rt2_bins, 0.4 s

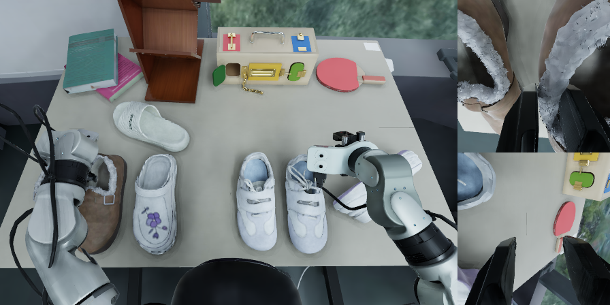R 379 -209 200, 69 11 -72, 71 11 70, 38. L 303 371 106, 4 21 -98, -12 -97 -21, 14. Camera 89 6 688, 47 3 -88, 7 -100 0

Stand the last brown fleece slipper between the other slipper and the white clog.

0 128 128 128 128 128 128 136 128 128 126 129 129 128 255
